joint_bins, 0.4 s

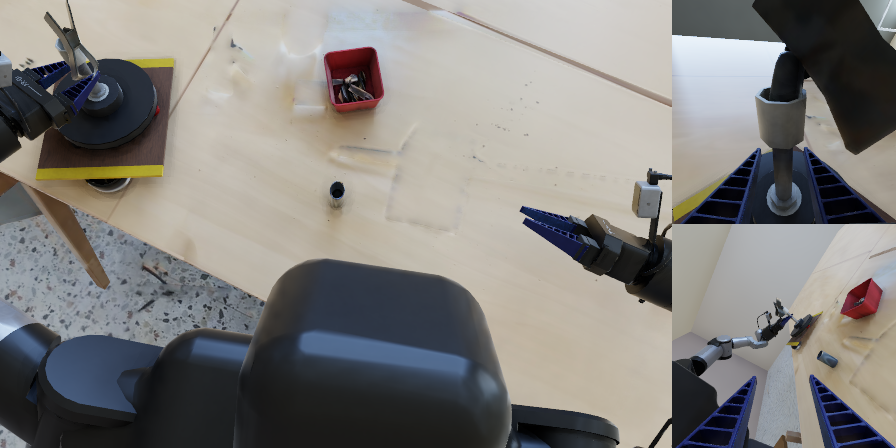R joints 3 -50 -14 -88 -141 85 -127, 307 -241 220, 33 94 3, 52 -16 -84, 55. L joints -49 81 -101 -50 -126 66 -142, 476 466 137, 83 -51 -23, -50 -86 13, 44. Camera 92 -1 983, 21 3 -98, 14 -99 0

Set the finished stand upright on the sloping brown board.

128 128 128 128 128 128 128 138 141 143 127 122 130 145 131 110
